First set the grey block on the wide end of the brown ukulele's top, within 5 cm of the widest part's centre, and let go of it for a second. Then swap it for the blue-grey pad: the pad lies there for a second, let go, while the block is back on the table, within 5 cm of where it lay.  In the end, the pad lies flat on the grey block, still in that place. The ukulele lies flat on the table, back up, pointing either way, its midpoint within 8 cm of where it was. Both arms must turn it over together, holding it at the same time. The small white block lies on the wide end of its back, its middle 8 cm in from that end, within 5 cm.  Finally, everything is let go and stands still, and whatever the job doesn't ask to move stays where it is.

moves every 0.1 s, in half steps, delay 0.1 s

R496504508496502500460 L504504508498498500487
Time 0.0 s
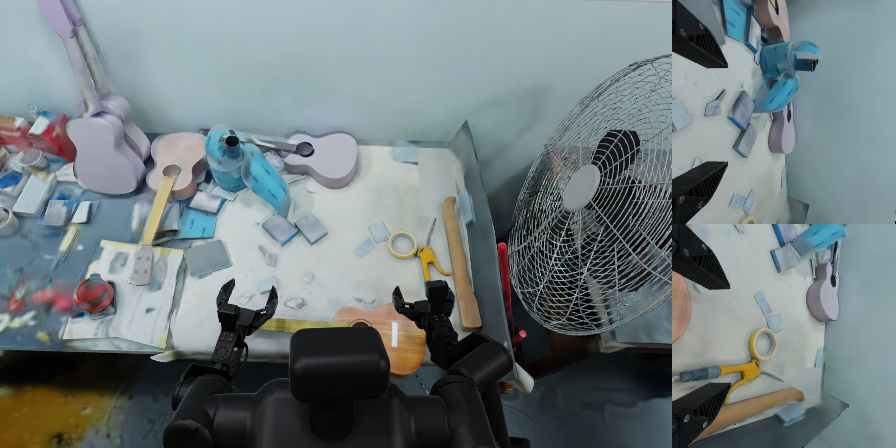C561 R560775354491557582599499511108e586762234 L448773357518525595598499482109e424752212

R491510516492504500460 L509506514496494498488
R478512535488510503460e447546600 L521510533492488496490e490534546
R470518549482514503470e422550633 L528516545490482496495e493548568
R465518562480514503486 L538514554490484496500
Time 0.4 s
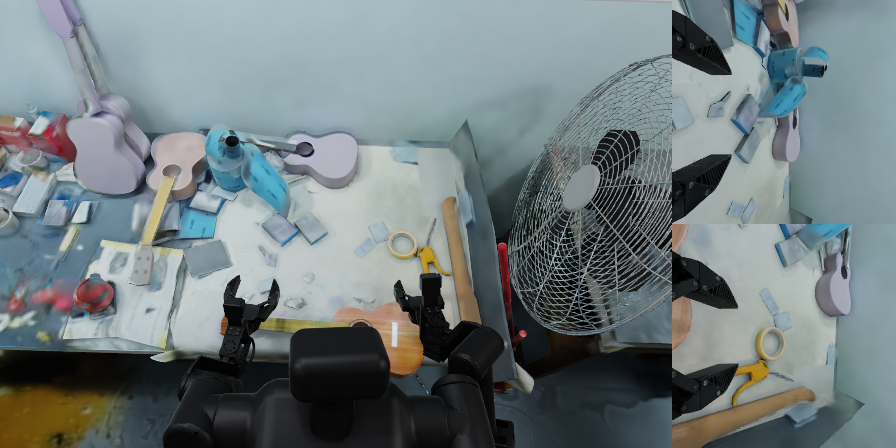C561 R558780357498566575600499504064e579767248 L450777362509531595600497492096e426758219

R461518566480516505493 L542518556488482493500
R459526564478516505500 L539516560488480493500e544554592
R453528562476514505500e608454595 L539516560488480493500e540546596
R461528556476514501500e689404607 L539516560488482495500
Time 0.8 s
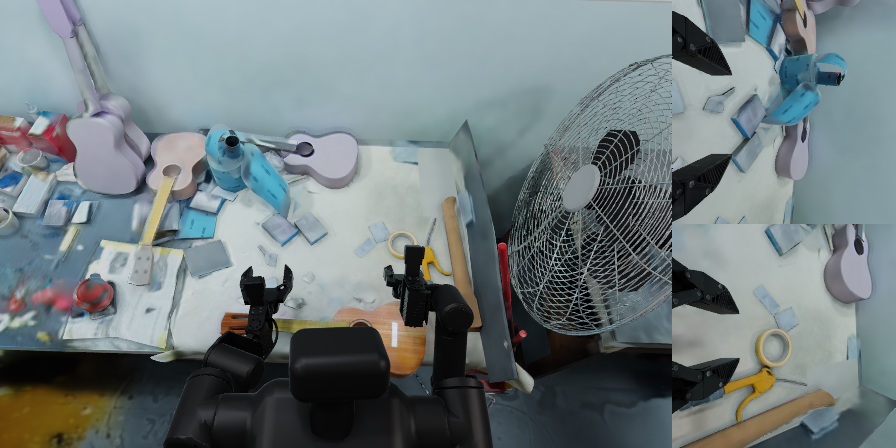C561 R549784370501576564600505492058e576766273 L456782373495540591599493508096e435768236

R476540551472516495500e670376630 L541518560488482493500
R480548553468518495500e602376639 L539518558488480493500
R485540557472518495500e536398630 L537520558486480493500e532512598
R479524557478520499500 L539520560486482493500e505506606
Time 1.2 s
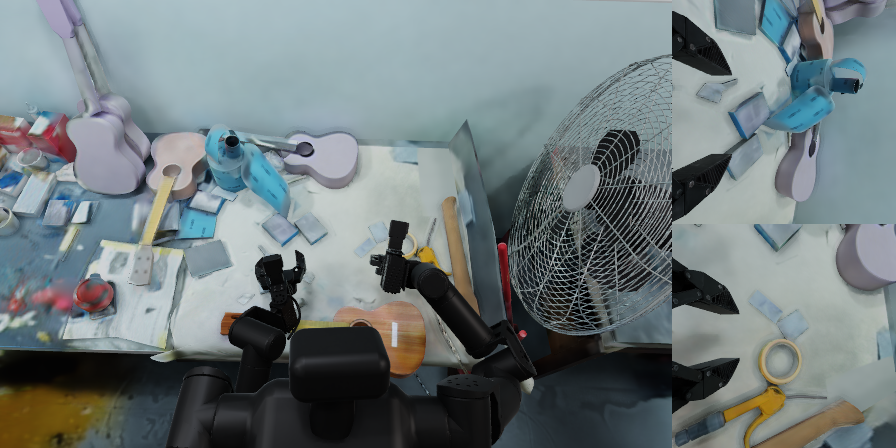C561 R543792379508588546598503478058e595749294 L464788383484550585597490524096e446772254

R474518551480522503500 L531516563488480495500
R474518545482528505500 L535518560488480495500
R478516543484532507500 L539518560488482495500
R478518541484532507500 L537520560488482495500e499478608
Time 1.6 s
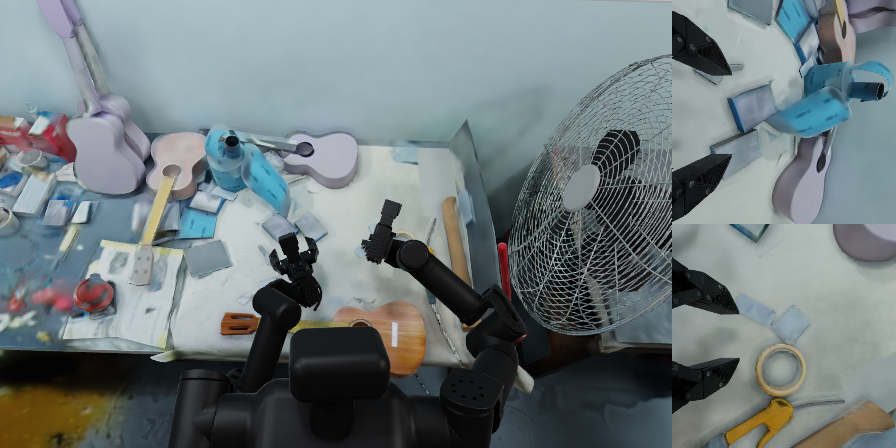C561 R538797388511594531591503459058e589740309 L470793394474559576591490539096e448771274

R478516541484532509500 L535518560488480495500e499468610
R476518539484532509500 L531518559486480497500
R476518537484532509500 L533516560486480497500
R476520535484530509500e440464541 L532518555490484498500
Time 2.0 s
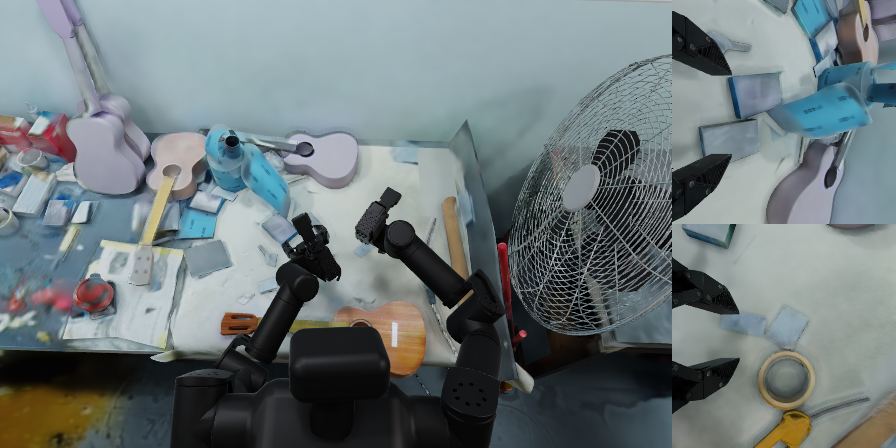C561 R533801395510598517579502439058e578736318 L477798405466568564584491554096e449764294

R481518531486526509500e448458540 L524518549494490502500
R495508528492518502500 L516516535496494502500
R495514516496510500500 L513512527
R494520508498506502500 L511514521
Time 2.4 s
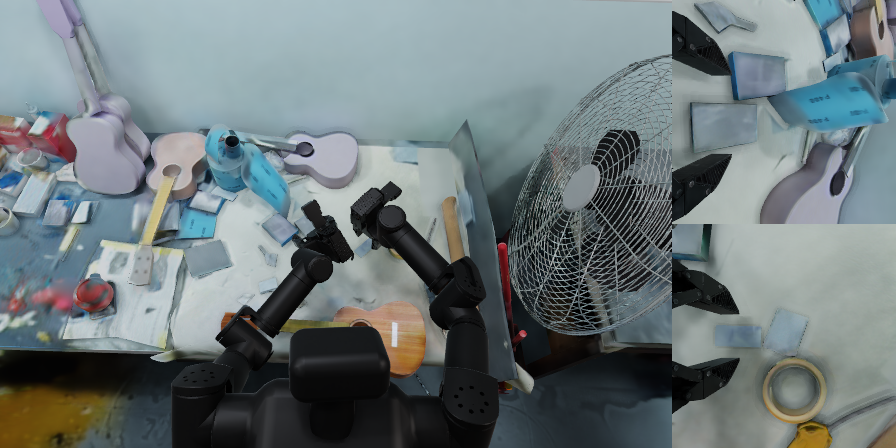C561 R530805400507599508570501429058e569731323 L481802412462571560580493559096e451756307

R498520504e490484510 L509516516
R498516504498504502500e491480512 L507512514500498500500
R506510508 L505508512e501478524
R504508506 L505504512
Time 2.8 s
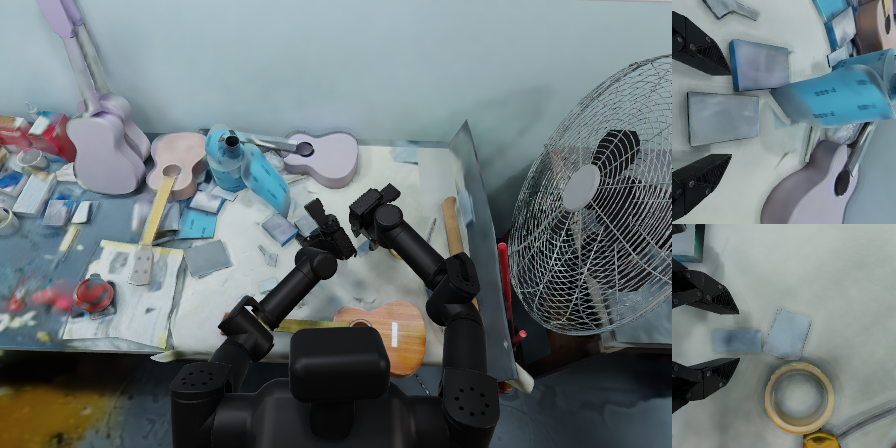C561 R530809400506600507568501426058e567729325 L483805415462571559580492560096e452753311

R498510502 L501504512
R500510502 L504506508
R500512500e496488506 L506506508
R500512500e496486508 L506504508
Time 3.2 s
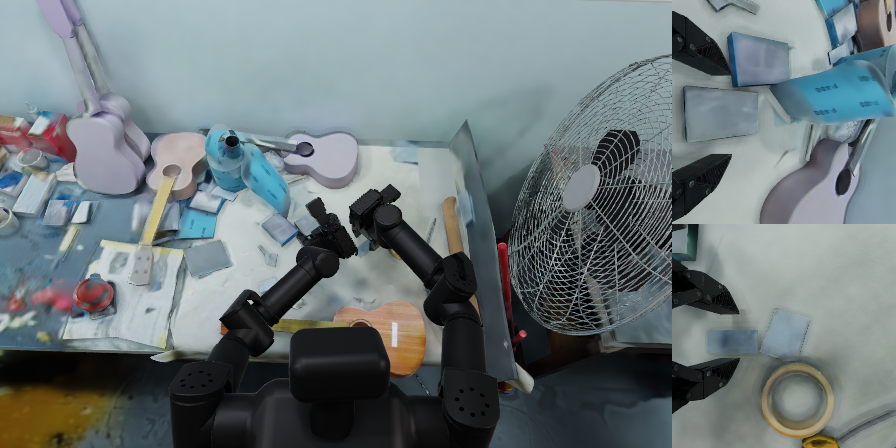C561 R529811400505600506568501426058e566728325 L483807416462571559580493560096e452751313

R508504504 L504500506
R506500504 L502498502
hold
hold
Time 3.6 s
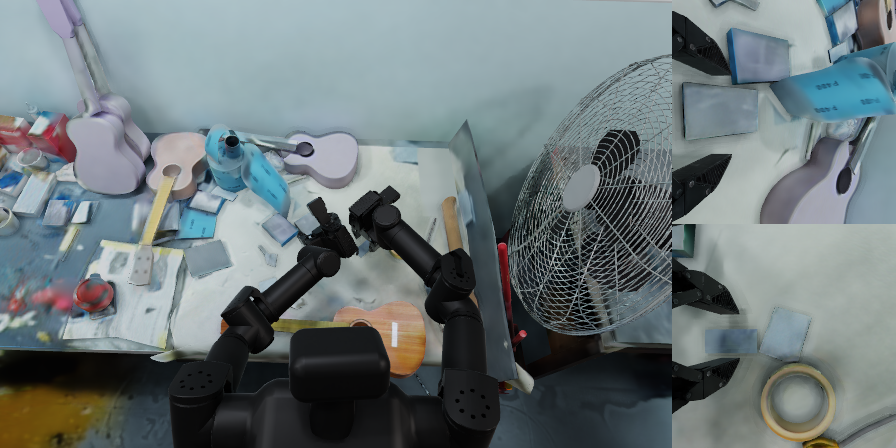C561 R530812400506600506568500427058e566727326 L483807417462571560580493560096e453749314

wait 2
R500502498 L500506498
R498504494 L500510496500498502500
R500506490 L498514494498496502500
R503510488 L498510496
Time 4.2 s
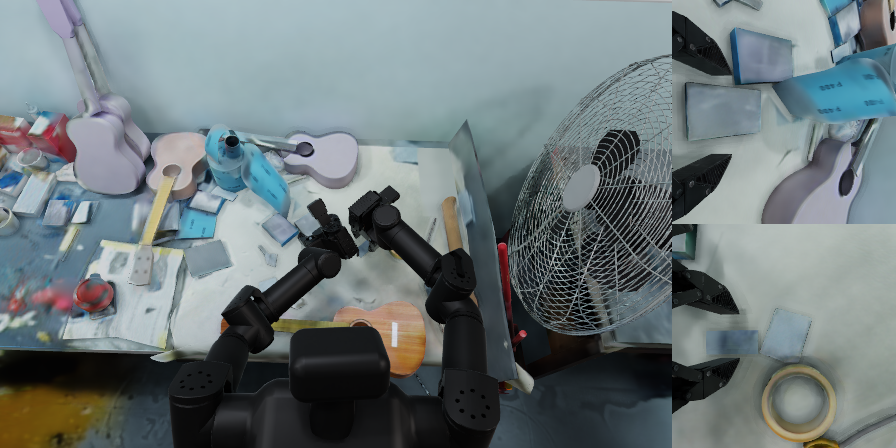C561 R529812400506600507568501427058e566727325 L483809416461571559579493561096e453748315

R504512490498502498500e504494502 L500506498500496502500
R502510492e502490504 L500508496
R506506500 L498504502
R504508500 L498508502
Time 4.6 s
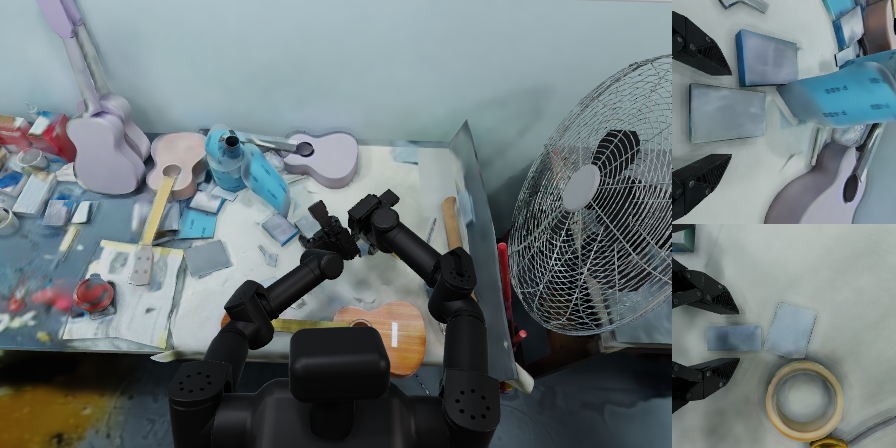C561 R529814399507600506567500426058e567727325 L483811415459571558578494562096e454747317

R502512498 L498510502
R500514498 L500508502
R500516496 L502510502
R500516498 L502510502
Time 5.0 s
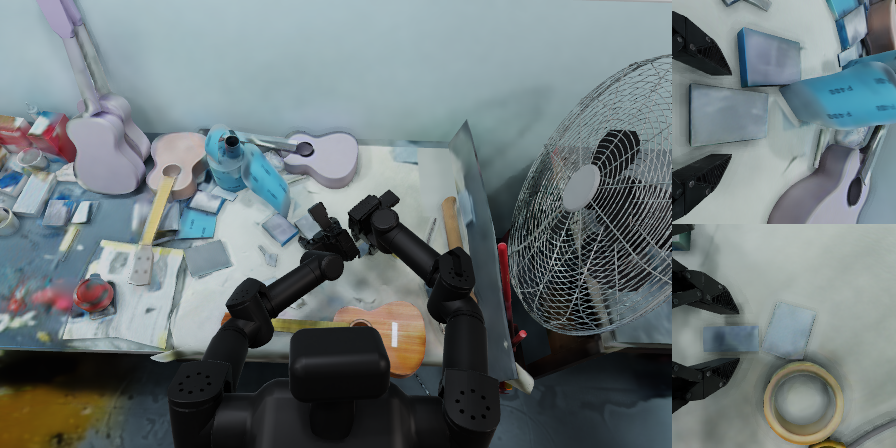C561 R529815399507600507567500426058e566727326 L483814415460572557578494563096e454746318

R500516498e494494504 L500506504
R500516496e494492504 L500506502
R500500500 L500500500500500500500
L500500500
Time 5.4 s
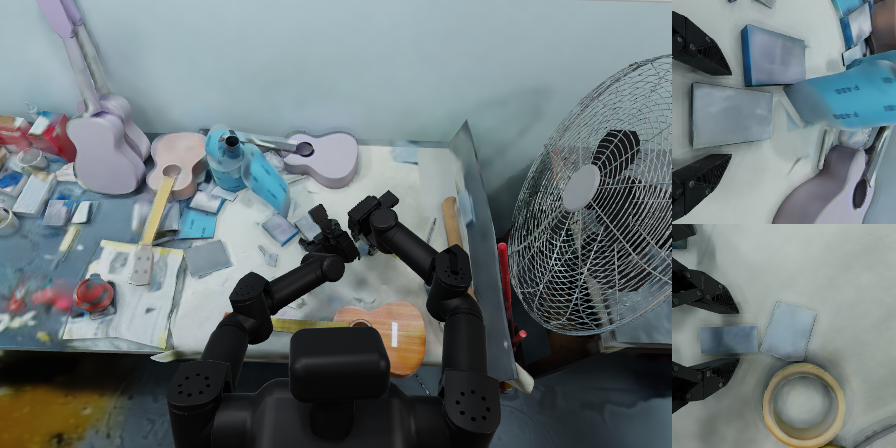C561 R529816399507600506567500426058e565726326 L483815415460571557578494562096e454744319

hold
hold
hold
R500500500500500500495 L500500500500500500460
R500498500500500500495 L500500500500500500460
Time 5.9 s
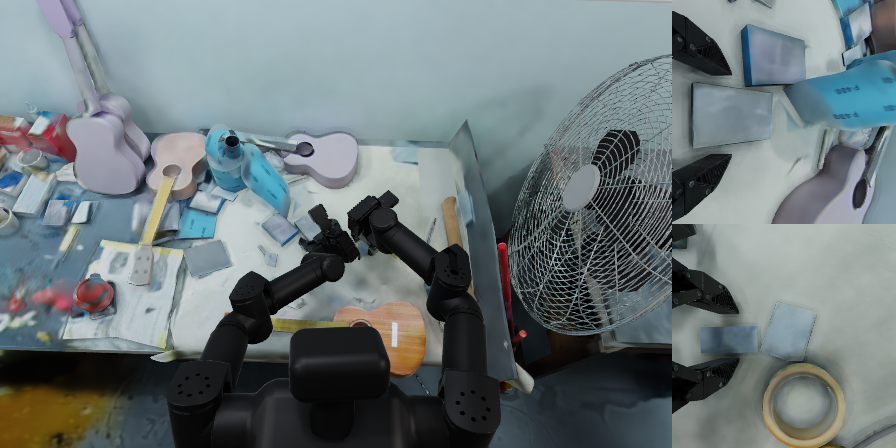C561 R529816399507600506567500426057e565725326 L483815415459571557578494563091e454744319

R500500500500500500465 L500500500500500500463
R500500498500500500467 L502508496498500500479
R500500498500500500475 L500510494498500500489
R502500498500500500490 L500510494498502500489
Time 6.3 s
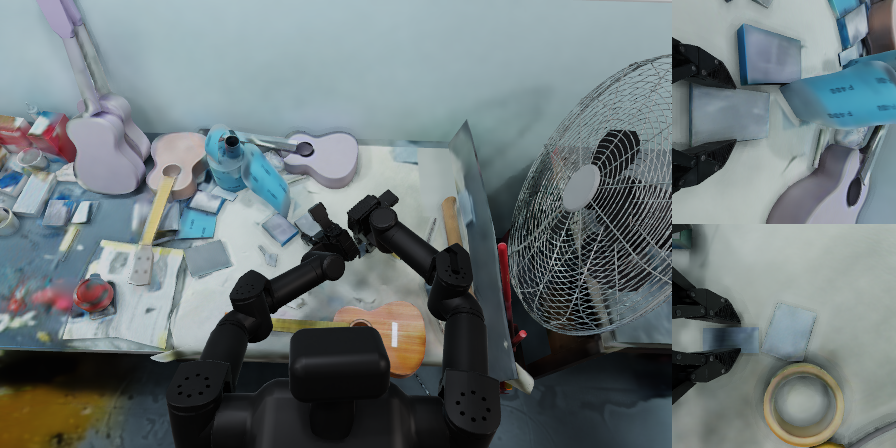C561 R529815399507600507567500426033e566725326 L483814416459570558577493563065e454743319

R502500498500500500490 L502510494498502500489
R502500498500500500490 L502510494
L500510494
L500510494
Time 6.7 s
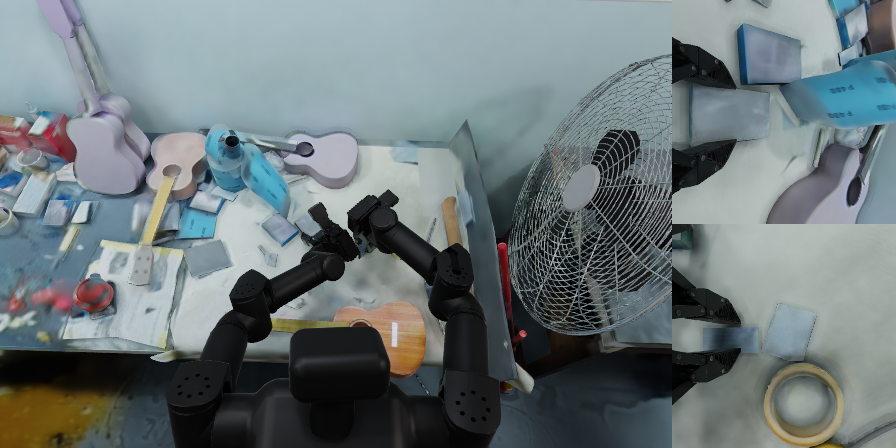C561 R529815399507600507567500426033e567725326 L483814416459570558578493563065e453743320

L500510494
L500510494
L500510494
L500510494
L500510494
L500510494
R500484500 L502496494
R500468498 L504482496500502500490
R500440500 L511466486502508500490
R500420502 L517452481502512500490
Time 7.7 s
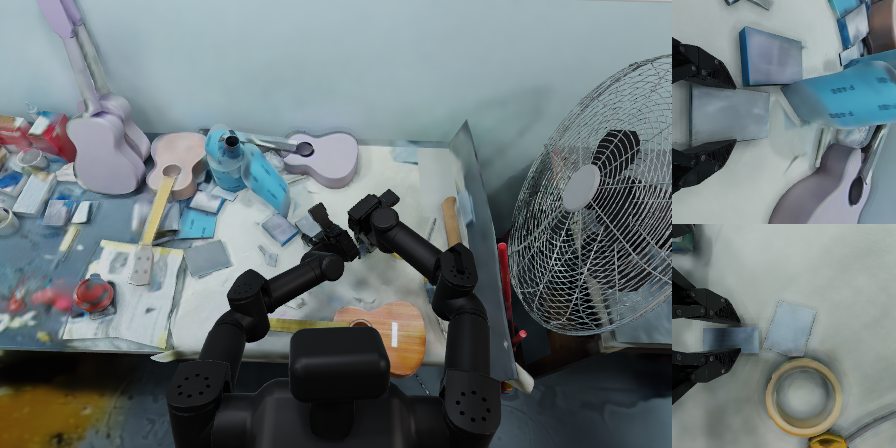C561 R530810398507600506567499426033e570724326 L484811414461571559579493561065e450744320

R508428494502488502490 L526458467502518502490
R517444485502478502490 L536464460502524500490
R529464469500470500490 L538474450502528500490
R532476463500464500490 L536476448502528500490
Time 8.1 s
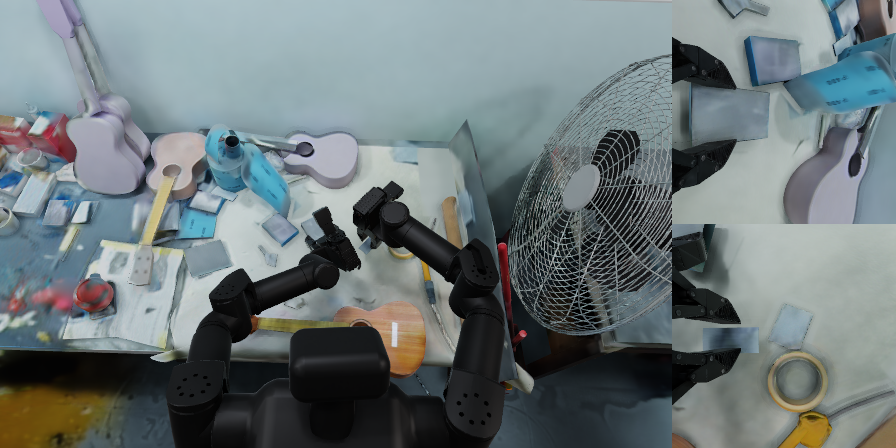C561 R534798393506600507579500439033e582719324 L491805405472571565589493546065e438744319

R536484460500462500490 L540476446502528500490e456494498
R538486458502462502490e565468479 L540474448502528500490e460490500
R536484460502464500490e561464479 L538472450502528502490
R540482460500462498490 L536472450502528502490
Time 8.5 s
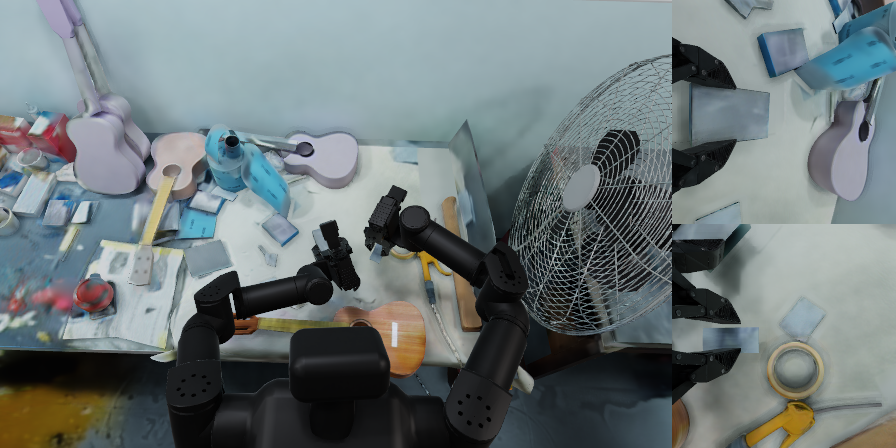C561 R540796385503600508591500459033e593715320 L498802394484571568595493530065e431744318

R536484460500462500490 L538472450502528500490
R538486460502464500490 L538472450502528500490
R536486458502462500490 L538472450504528500490
R536484458500462500490 L538472450504528500490
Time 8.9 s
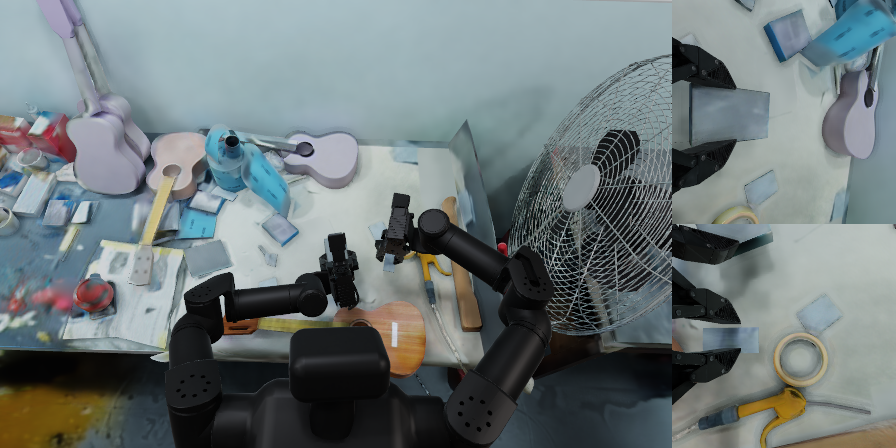C561 R548793375501600509599500490033e603710315 L507797381499571570600494507065e425743318

R536484460500462500490 L538472450502526500490
R536484460500464500490 L538472450502526500490
R536484458500462500490 L538472450502528500490
R536484458500462500490 L538474450502528500490
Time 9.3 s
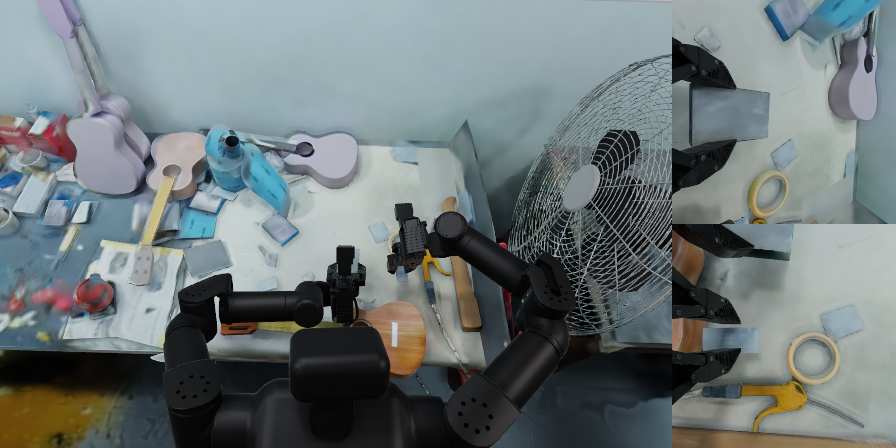C561 R555791367499600509599500514033e609707310 L514794371511571569599494490065e423741318

R534484461500464500490 L538472450504528500490
R532484463502466502490 L538474448502528500490
R523486475502476502490 L538478448502526500490
R515490483500486500490 L538480452504526498490
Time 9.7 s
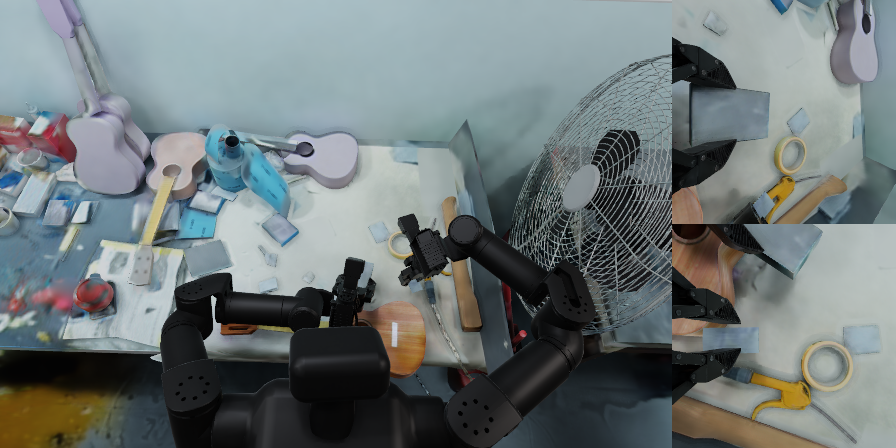C561 R561789359496600508593500536033e614705305 L522790360525571566596493471065e421739319

R502496492500492500490 L538488448502528498490
R500496498 L538490448502528500490
R498496500 L536492448504528500490
L540494446504528500490
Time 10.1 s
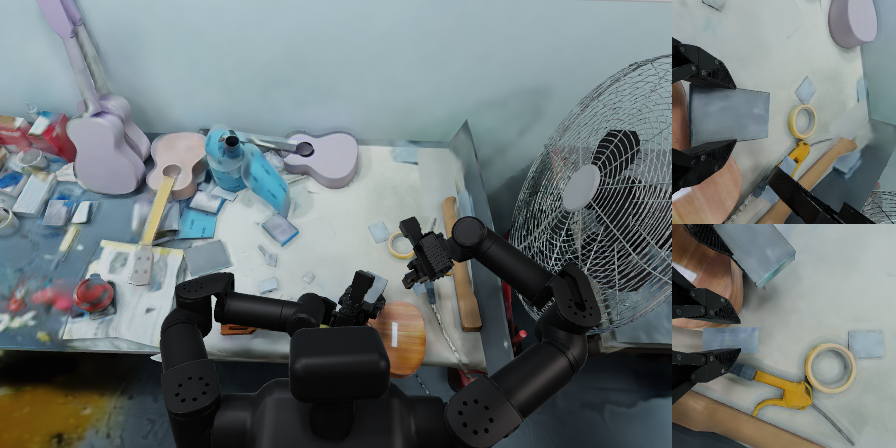C561 R562788358496600508592500539033e615705304 L530790348538571559588493452065e422738320

L540496446502528500490
L542492448502530500490
L538492448504528500490e514502503
L538494448504528500490e516506501
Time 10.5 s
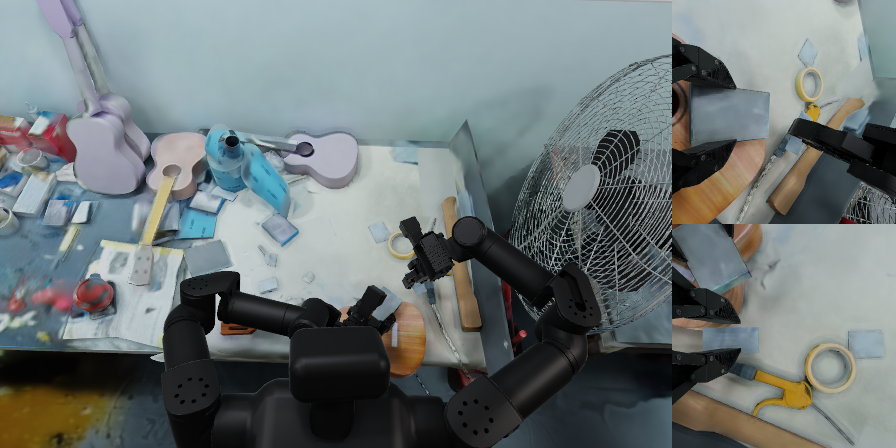C561 R562788358496600508592500539033e615705304 L539790335550571549574494433065e425738321

L541496444502528498490
L538494452502524498490
L523494471502516500490
L519500481502512500490
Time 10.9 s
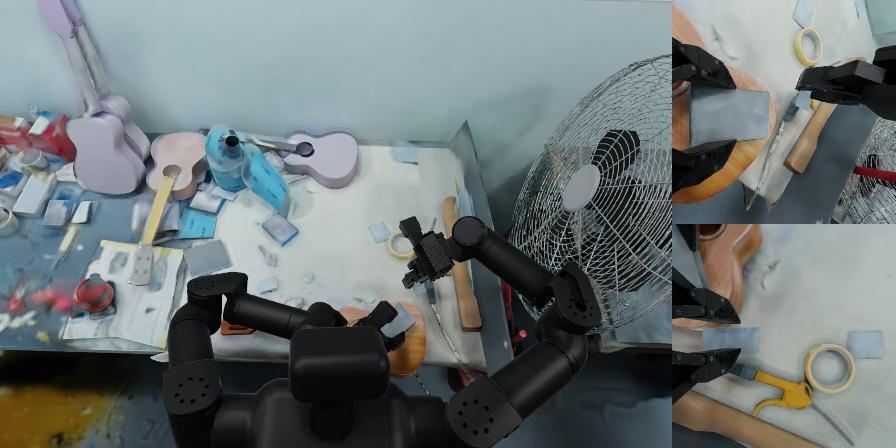C561 R562788358496600508592500539033e615705304 L545790326557571541564493423065e427738321

L519508483504510500490
L517510481504508500490
L511506488
L506508496
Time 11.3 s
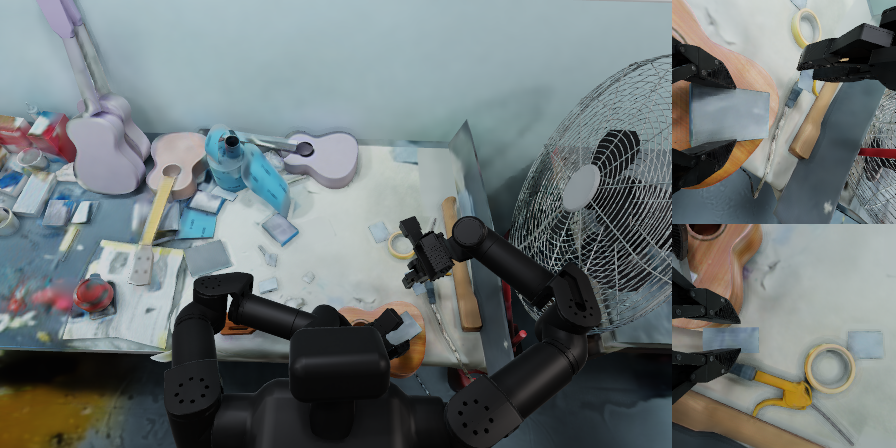C561 R562788358496600508592500539033e615705304 L548792322559571538560493420065e430739322

L504510500
L504512498e499516488
L504510498502502498490e499516488
L504506498
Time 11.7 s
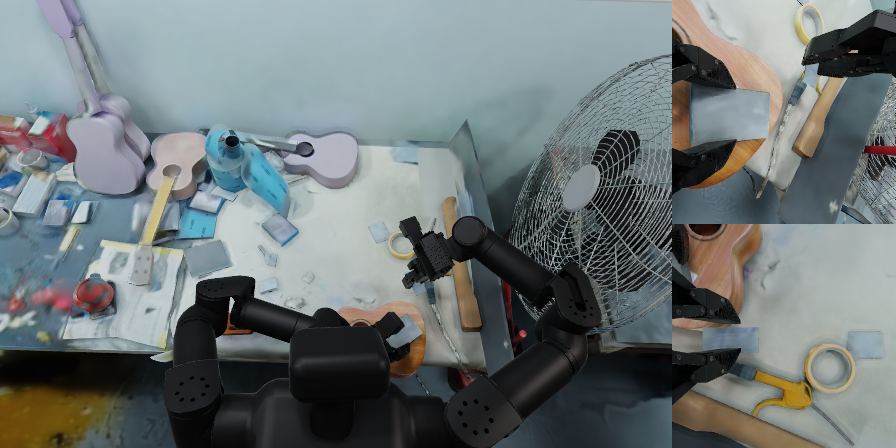C561 R562788358496600508592500539033e615704304 L549795321560571537559493419065e430741320

L502506504
Re500490502 L502506506
Re500490502 L500504506502498500536
R504500502 L500502504502498500536
